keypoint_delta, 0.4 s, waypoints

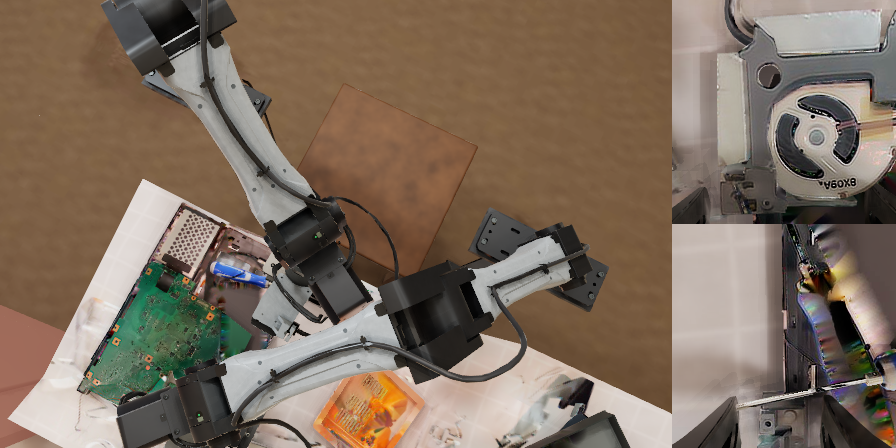R -54 763 37, -13 96 -24, -89 -1 46, 42. L -172 766 -154, -15 93 -32, -89 2 45, 76. Camera 791, 0 99 17, 100 0 0

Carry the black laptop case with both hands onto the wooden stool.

R498503501497500503505500499 L500502499508502504499501506
